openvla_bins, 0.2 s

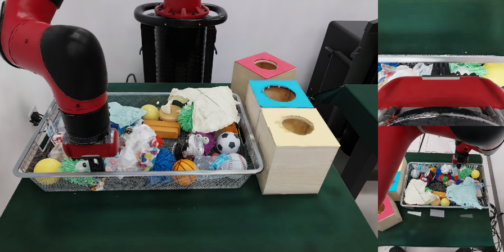R -191 99 620, -3 79 61, -100 1 -7, 0. Camera 521, 4 -79 -61

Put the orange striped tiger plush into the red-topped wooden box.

127 129 128 128 128 128 0
